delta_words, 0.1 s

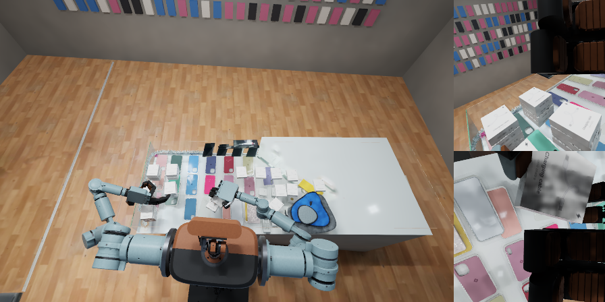R -21 1302 463, 8 100 -4, 66 -9 -75, 70, tips -67 -65 113, -94 -152 119, -67 -158 116, -14 -82 62, 6 -92 53. L -425 1208 498, 6 37 93, 100 2 -7, 147, tips -81 47 121, -118 210 87, -92 222 82, -12 82 61, 8 92 53. Camera 1380, 1 85 53, 100 -1 0

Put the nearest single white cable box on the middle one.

R left 29 down 6 near 7 tipaway 1 ccw 8 tipleft 1 close 30t499501501m500500500r500500500l500500499 L tipaway 0
